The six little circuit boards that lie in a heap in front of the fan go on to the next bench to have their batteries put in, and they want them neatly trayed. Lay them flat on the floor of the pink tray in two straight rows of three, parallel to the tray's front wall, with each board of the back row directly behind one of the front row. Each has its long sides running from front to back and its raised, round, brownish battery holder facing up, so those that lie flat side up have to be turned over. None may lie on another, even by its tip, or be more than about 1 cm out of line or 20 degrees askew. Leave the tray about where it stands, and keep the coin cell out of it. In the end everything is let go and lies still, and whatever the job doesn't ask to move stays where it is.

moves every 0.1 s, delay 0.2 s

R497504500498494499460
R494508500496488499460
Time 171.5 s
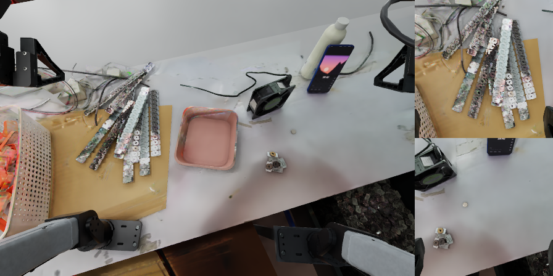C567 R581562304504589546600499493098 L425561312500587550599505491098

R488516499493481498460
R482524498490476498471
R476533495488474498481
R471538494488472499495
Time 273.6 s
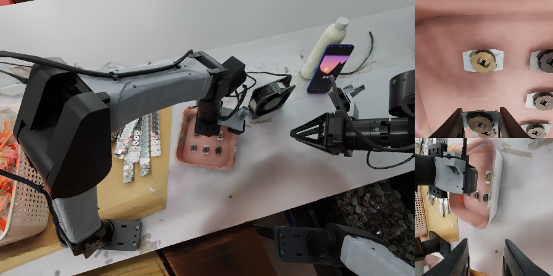C567 R548593294433567531570572497028 L504631310505600502482503402029

L498512497
L498511496
L498509496
L498507496
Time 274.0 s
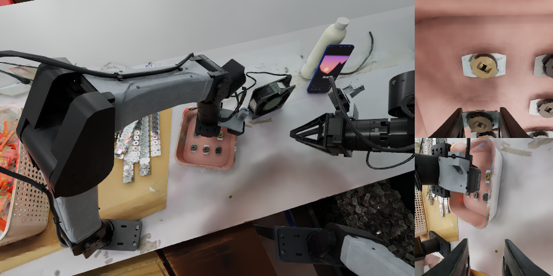C567 R548593294433567531570572497028 L504633310505600502482503402029

L498507496
L498507496
L498506496
L499503498
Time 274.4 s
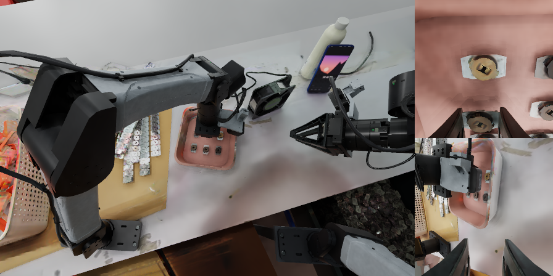C567 R548593294433567531570572497028 L504634310504600502482503402029

hold
hold
hold
L501500499500499500514
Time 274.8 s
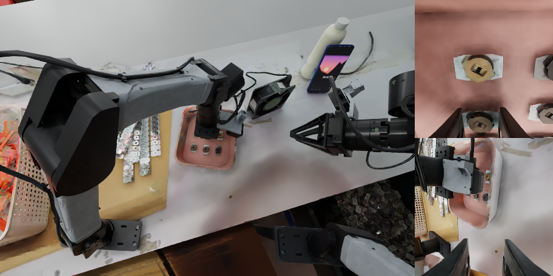C567 R548593294433567531570572497028 L504635310504600501482502402029

L500500499500499500511
L500500500500500500506
hold
hold
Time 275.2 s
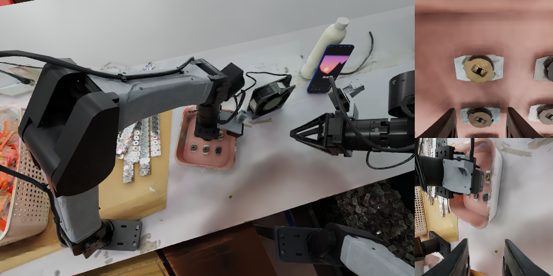C567 R548593294433567531570572497028 L504635310504600501483502402040

hold
L499493499
L499485499
L494470498501497498500
L490456498503494496500
L481441497506490492500
L470433496507488491500
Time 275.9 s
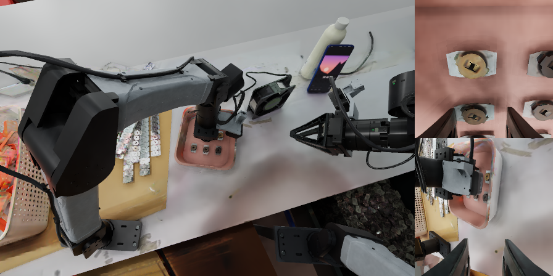C567 R548593294433567531570572497028 L503633308503600500483501401040

L456438493507486491500
L450448491506486492500
L450462488504487493500
L455469489504489493500
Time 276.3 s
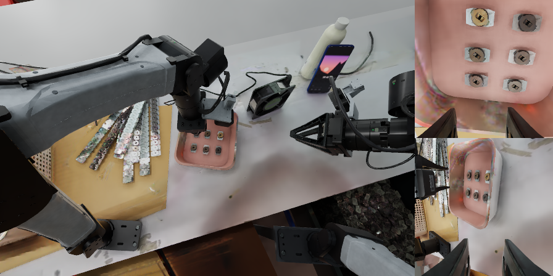C567 R548593294433567531570572497028 L492614308513599509497510401040

L462475491504491494500
L464478491504492494500
L467481492504493494500
L470483492504495495500
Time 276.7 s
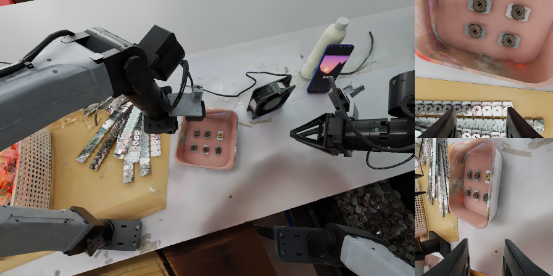C567 R548593294433567531570572497028 L477606305516598514510512401040

L476485494504497495500
L484488495504499496500
L486490496503499497500
L488491496503498497500
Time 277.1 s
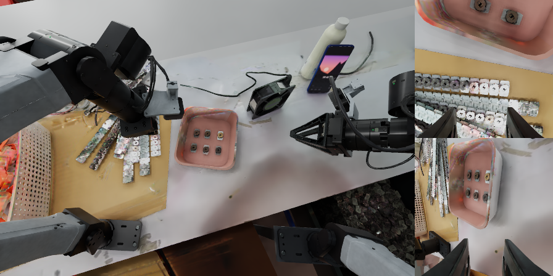C567 R548593294433567531570572497028 L469603303520597517517514403040

L488491497504498497500
L489491497504498497500
L490491498504499497500
L491491499504499497500
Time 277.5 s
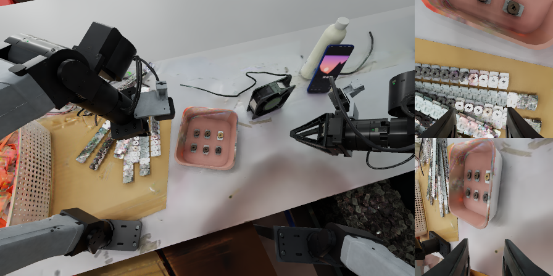C567 R548593294433567531570572497028 L465602302521596519520514403040

L491492499504499497500
L493492499504499497500
L496492500503500498500
L498493500503500498500
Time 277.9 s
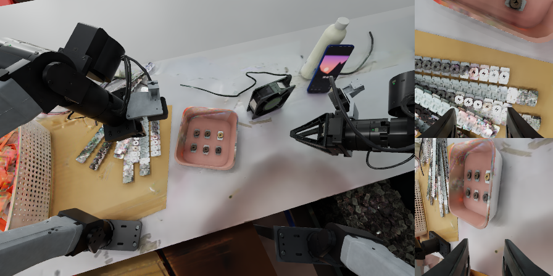C567 R548593294433567531570572497028 L462601301522595520523515404040

L499493501503501499500
L499493501503500499500
L499493501503500499500
L499493501503500499500
L499494501503500499500
L499495501
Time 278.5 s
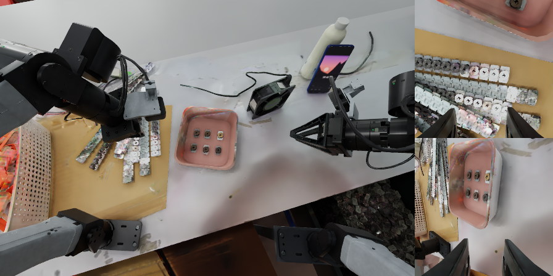C567 R548593294433567531570572497028 L462601301523595521523516404040

L500498501
hold
hold
hold
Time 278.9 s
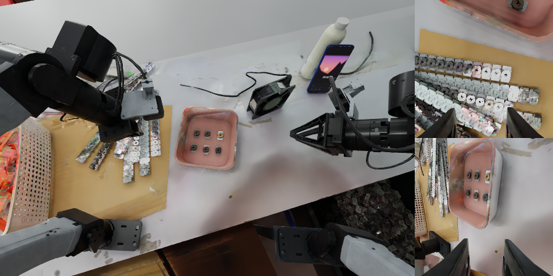C567 R548593294433567531570572497028 L462600301523595523523517404040

hold
hold
hold
hold
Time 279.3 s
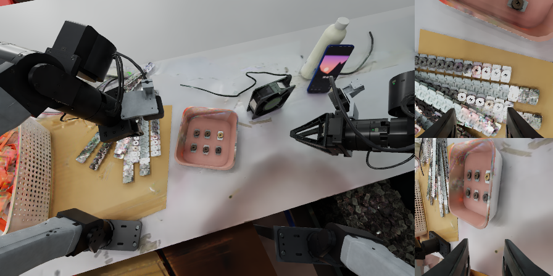C567 R548593294433567531570572497028 L462600301523595523523517404040

hold
hold
hold
hold
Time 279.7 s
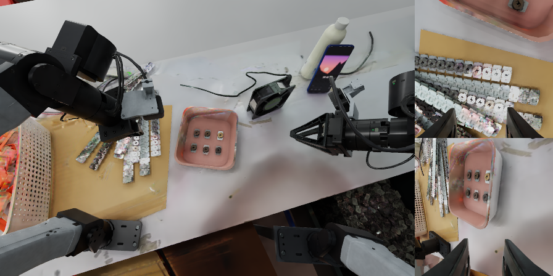C567 R548593294433567531570572497028 L462600302523594523523518404040

hold
hold
hold
hold
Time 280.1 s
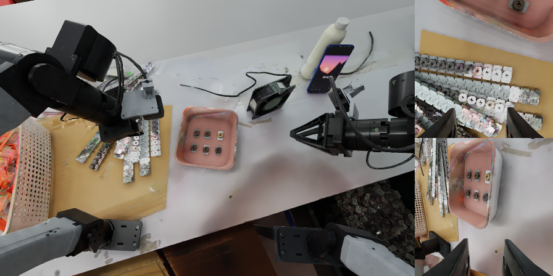C567 R548593294433567531570572497028 L462600302523594523523518404040

done
